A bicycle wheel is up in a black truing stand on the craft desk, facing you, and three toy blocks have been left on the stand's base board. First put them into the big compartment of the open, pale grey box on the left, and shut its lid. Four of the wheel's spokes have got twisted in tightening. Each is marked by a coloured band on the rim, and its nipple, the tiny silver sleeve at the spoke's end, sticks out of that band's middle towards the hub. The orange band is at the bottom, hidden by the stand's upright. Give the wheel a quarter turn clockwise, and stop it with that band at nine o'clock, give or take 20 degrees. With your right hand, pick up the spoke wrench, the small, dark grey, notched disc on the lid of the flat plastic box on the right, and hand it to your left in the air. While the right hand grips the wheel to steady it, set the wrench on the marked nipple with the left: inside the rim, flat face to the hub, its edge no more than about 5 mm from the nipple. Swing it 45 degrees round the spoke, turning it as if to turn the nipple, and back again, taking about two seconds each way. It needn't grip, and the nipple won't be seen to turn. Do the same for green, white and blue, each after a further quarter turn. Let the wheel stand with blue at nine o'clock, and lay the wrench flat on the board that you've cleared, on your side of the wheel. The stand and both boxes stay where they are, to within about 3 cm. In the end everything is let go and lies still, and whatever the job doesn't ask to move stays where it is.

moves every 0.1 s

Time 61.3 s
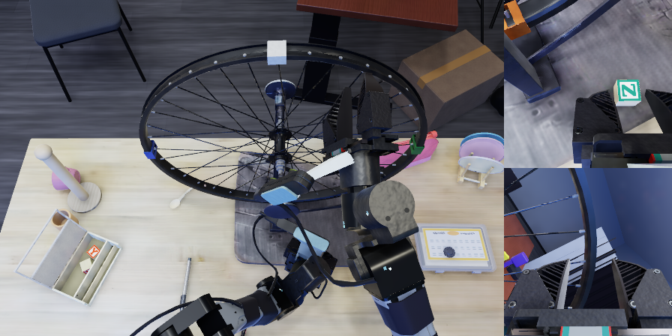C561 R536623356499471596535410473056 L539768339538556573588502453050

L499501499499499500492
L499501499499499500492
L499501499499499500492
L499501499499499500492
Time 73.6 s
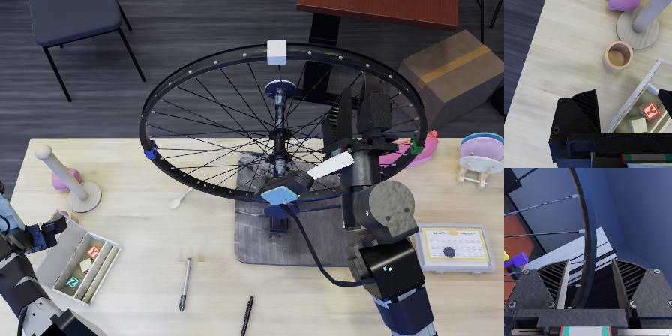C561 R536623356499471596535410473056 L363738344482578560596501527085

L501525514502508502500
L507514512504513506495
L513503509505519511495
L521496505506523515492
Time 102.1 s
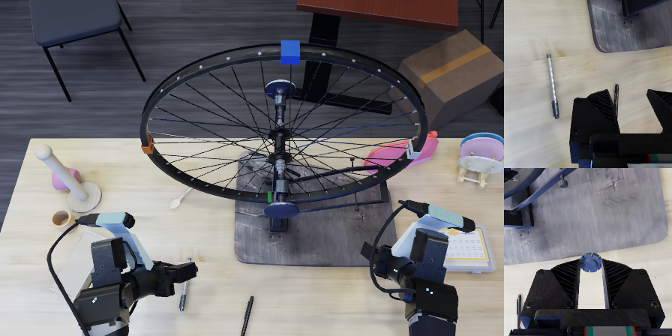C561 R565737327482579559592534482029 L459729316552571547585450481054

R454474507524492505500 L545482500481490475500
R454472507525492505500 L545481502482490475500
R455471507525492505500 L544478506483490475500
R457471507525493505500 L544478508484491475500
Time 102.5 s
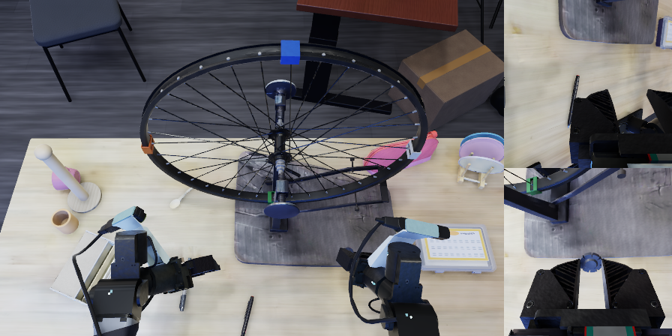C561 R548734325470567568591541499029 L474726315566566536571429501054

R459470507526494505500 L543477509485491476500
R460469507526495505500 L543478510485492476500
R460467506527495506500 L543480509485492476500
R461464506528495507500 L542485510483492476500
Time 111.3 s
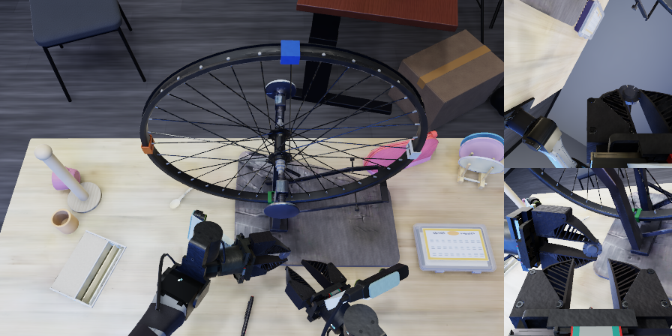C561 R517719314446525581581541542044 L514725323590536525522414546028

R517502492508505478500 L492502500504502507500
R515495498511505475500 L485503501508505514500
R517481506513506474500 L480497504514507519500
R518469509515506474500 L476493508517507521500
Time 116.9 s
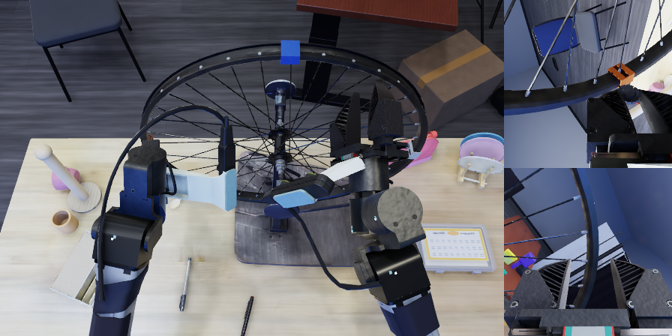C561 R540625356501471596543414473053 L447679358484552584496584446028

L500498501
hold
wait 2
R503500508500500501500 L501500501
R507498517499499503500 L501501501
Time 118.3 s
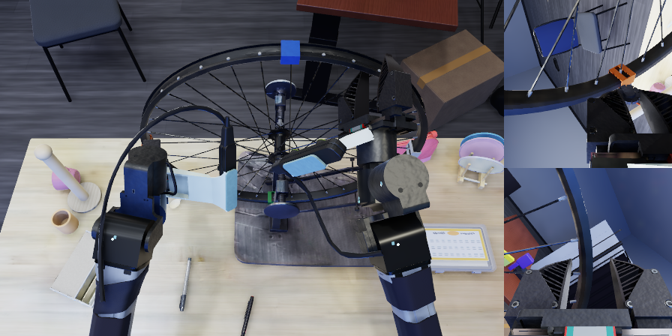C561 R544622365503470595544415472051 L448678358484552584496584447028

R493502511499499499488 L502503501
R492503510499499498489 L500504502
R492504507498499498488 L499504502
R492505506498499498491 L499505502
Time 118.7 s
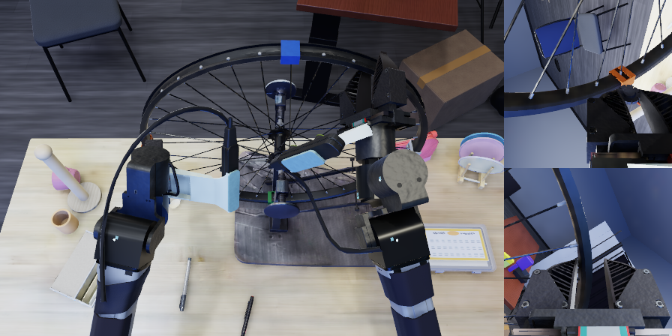C561 R543621367502470595544415472034 L449678357485552584495585447028

R493504505499500498488 L500505502
R494503504500500499488 L500505503498498499500
R495501503500500499488 L500506503498498499500
R497499503501500499491 L501506502
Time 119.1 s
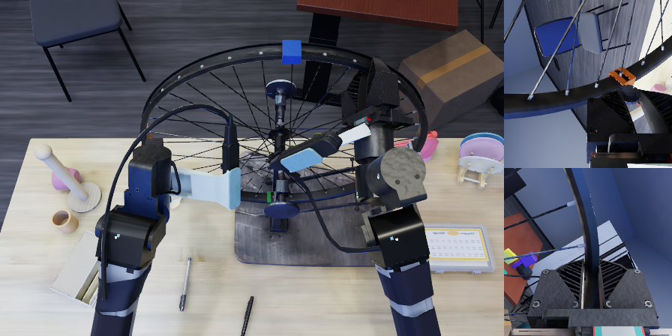C561 R543623367502473596543413475018 L449678358484552584496585447028

R497497502502501500495 L501506500
R498496502 L501506500
R498496502 L500506500497499500500
R498497502 L500507500497499500500
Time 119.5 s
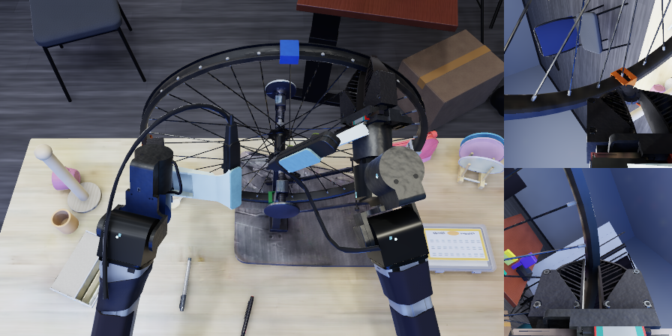C561 R542622367501473596543413475017 L449678359484552584497585447028

R500498502502501500507 L501507500497499500500
R501498502 L501508499496499500500
R501498502 L501508499496499501500
R502499502 L500508499496499501500
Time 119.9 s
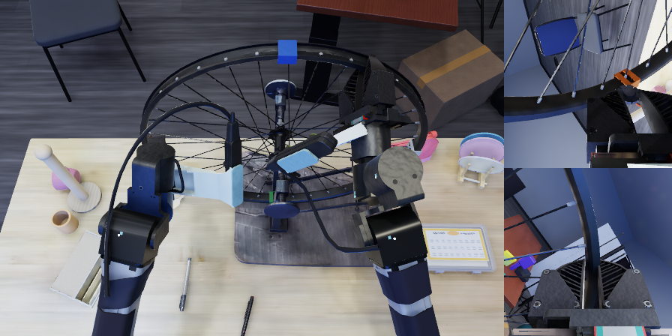C561 R542622367501472596542413474018 L450678359484551584497585448028

R502499501 L499509497496499501500
R503499501 L499509497496499501500
R503499501 L499509497496499501500
R502500501 L499508497496500501500
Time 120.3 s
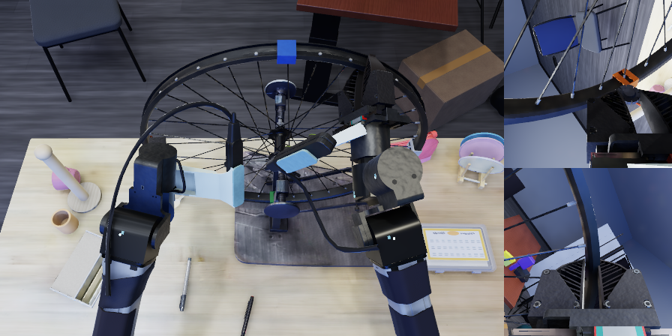C561 R541622367501472596542413474018 L450679359483552584497584446028

L499507498497500500500
L499504499
hold
hold
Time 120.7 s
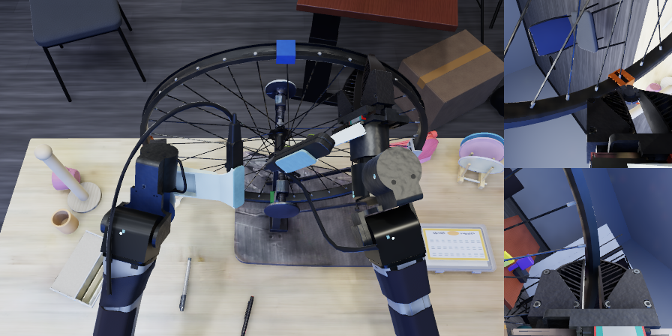C561 R541622367501471596541413474018 L450680358483554582497583445028

hold
L501492504505502499500
L501484508511505499500
L500484513513505499500
L498483515515505500500
L496480515516504500500
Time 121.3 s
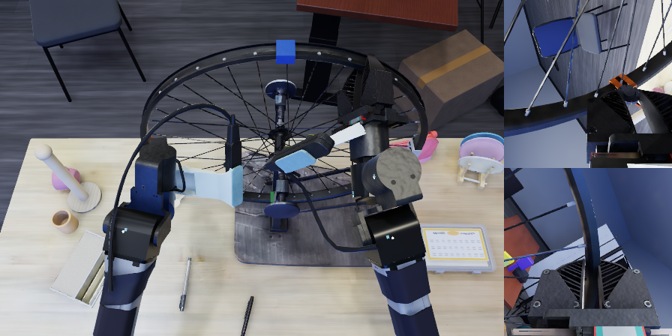C561 R541622367501471596541413473018 L449682362484551584497585448028

L496481513516504500500
L496482510514503500500
L495482507513503501500
L496483505512503501500
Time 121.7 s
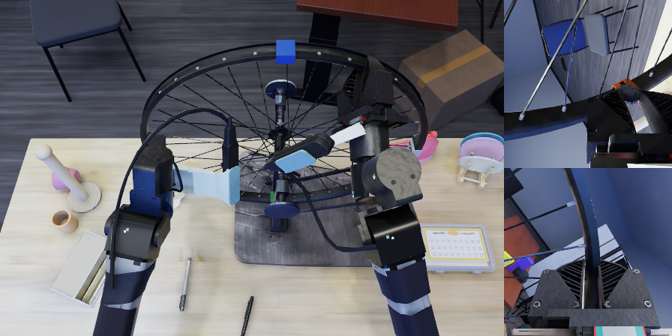C561 R541622367501471596541413473018 L448684365485547587497588452028

L495485502510503501500
L496484500509502501500
L497483499508502501500
L498481499509502501500
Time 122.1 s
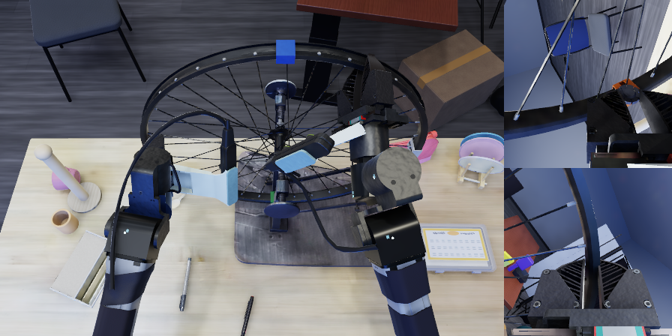C561 R541622367501471596541413473018 L447685366485545588496589454028

L497480498510501502500
L497478498514501502500
L498475499517501502500
L498471499521501501500
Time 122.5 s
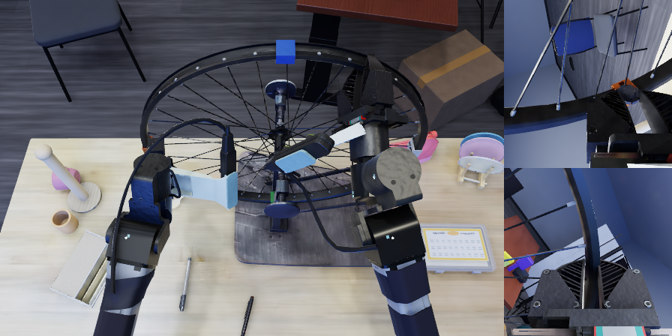C561 R541622367501471596541413473018 L447685366485540590496591459028

L498465499525501501500
L498463497530500501500
L498461495533500501500
L497462494534500501500
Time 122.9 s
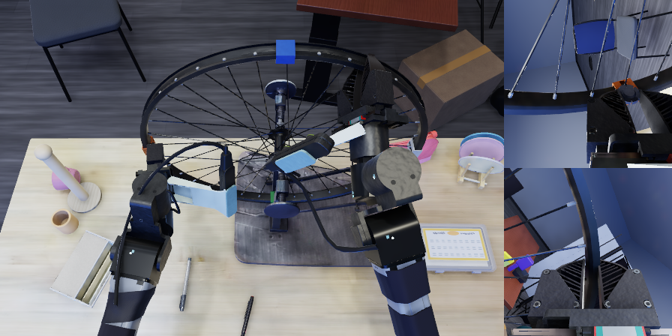C561 R541622367501471596541413473018 L447686366485527595497596472028

L497460493535500500500
L498459491534500500500
L498459489534500500500
L499466492532500501500
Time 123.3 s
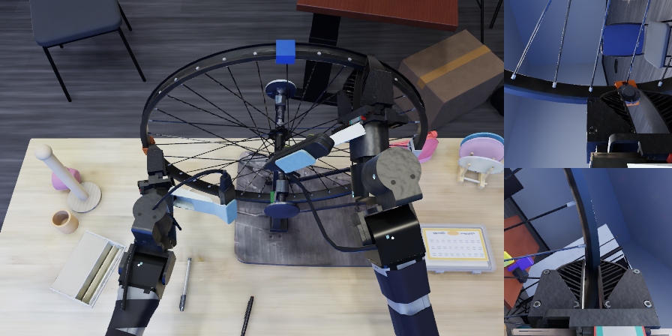C561 R541622367501471596541413473018 L447686366486507599498600493028

L500475494530500502500
L499476492530500502500
L499475490530500502500
L499476489529500502500
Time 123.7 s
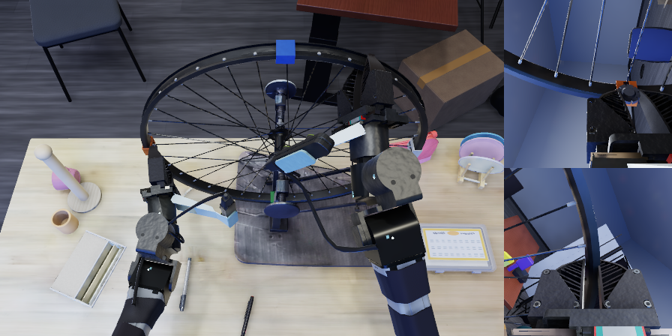C561 R541622367501471596541413473018 L447686366486484598498599516028

L500476488529500501500
L500479488526500501500
L501482488523500502500
L500485489518500502500
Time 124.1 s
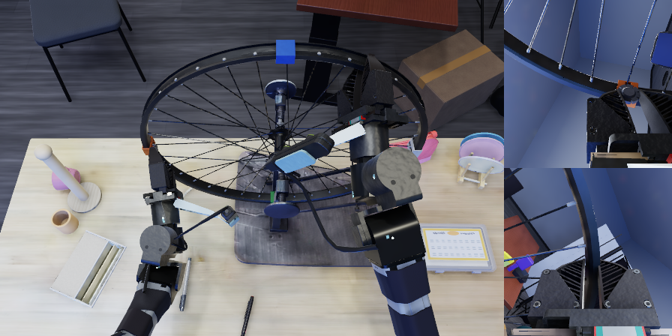C561 R541622367501471596541413473018 L447686367486469594499595532028

L501489491515500502500
L500489491512500502500
L500490492509500501500
L499487491506500501500
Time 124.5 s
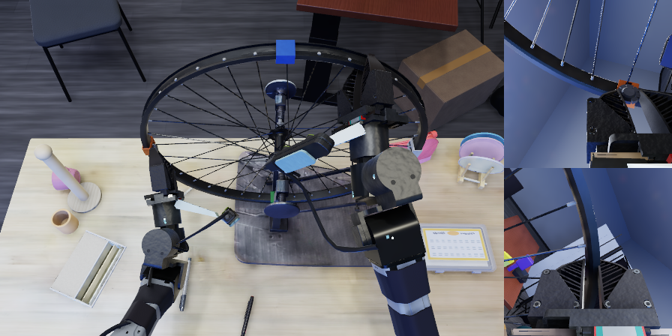C561 R541622367501471596541413473018 L447686367485463592500593537028

L499484491505499501500
L500484491504500501500
L501483491503500500500
L500486492499500500500
L499489494495500500500
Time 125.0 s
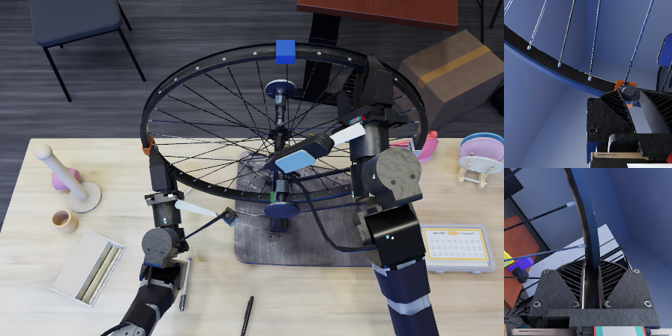C561 R541622367501471596541413473018 L447687367485465593499594535028

L499490493492500500500
L499493494489499500500
L499497494485499500500
L499500494482499500500
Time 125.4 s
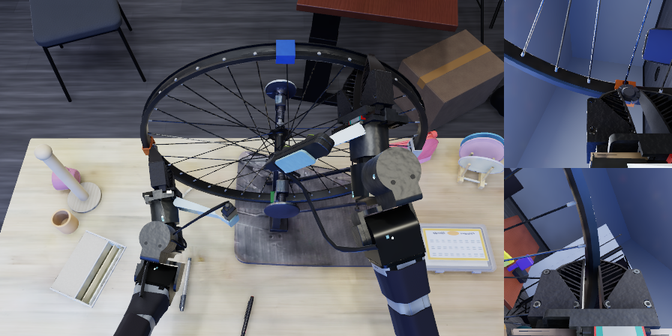C561 R541622367501471596541413473018 L447687367485478596498598522028

L499500493481500500500
L499500491480500500500
L500507495478501500500
L501515499476501501500
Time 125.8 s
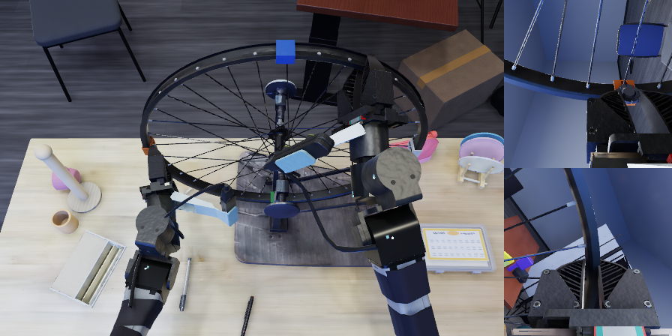C561 R541622367501471596541413473018 L447687366485498599497600502028

L502515497476501501500
L502513496476502501500
L502512496476502500500
L502512495476502500500
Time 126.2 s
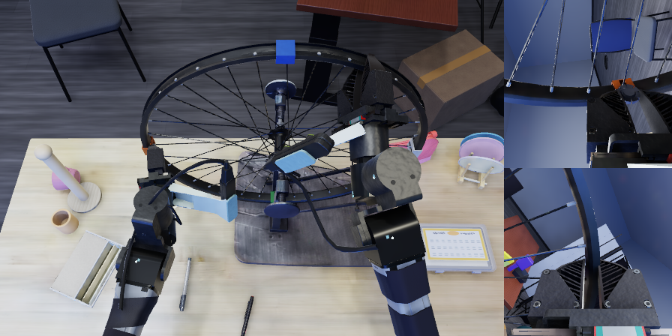C561 R541622367501471596541413473018 L447686366485518597496598482028

L503513494476502500500
L502513494476502500500
L502510495479502500500
L501507496482502499500
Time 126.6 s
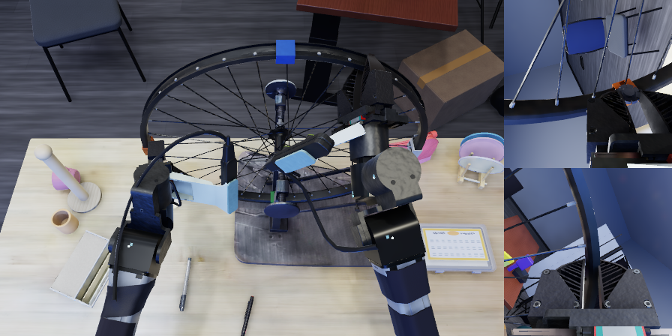C561 R541622367501471596541413473018 L447685366485534593496594465028

L500505496487501499500
L500502498490501499500
L499499499494500500500
L500495500498500500500
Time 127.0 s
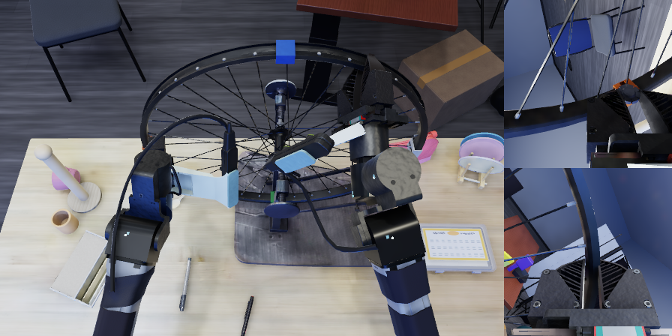C561 R541622367501471596541413473018 L448684365485544589495589455028

L500491495500500499500
L501487491502501498500
L503488487500502498500
L504491485498502499500
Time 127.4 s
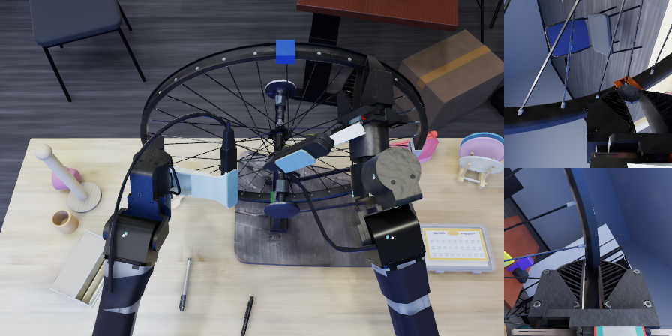C561 R541622367501471596541413473018 L447684364485545588496588454028

L504491484497502499500
L502490484497502499500
L503491485497501499500
L503492487497501499500
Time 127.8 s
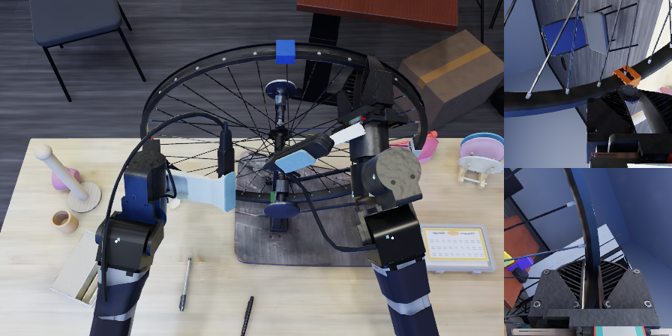C561 R541622367501471596541413473018 L447680360485547587496587452028

L503493489497501500500
L503497493
L503501496
L503503498
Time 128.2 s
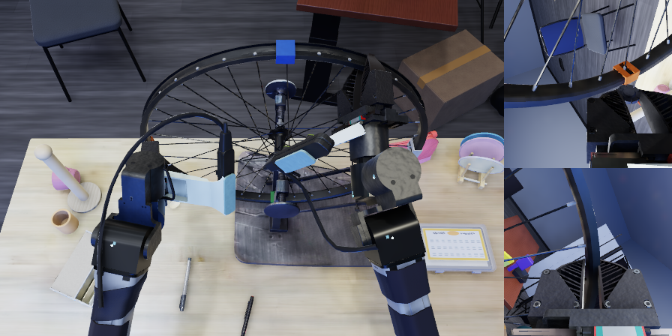C561 R541622367501471596541413473018 L447679357485549586496586450028

L502502499
L502500500
L502499500
L501499500
L501499501
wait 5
R505501499500499505500
R508501497501498508500
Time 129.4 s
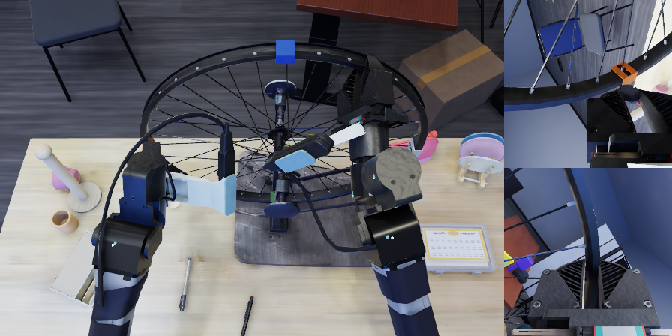C561 R541622367501471596542413473018 L447679357485550585495586449028

R514505497502497511500
R521508497501497515500
R527512497501496518500
R530515497500495520500
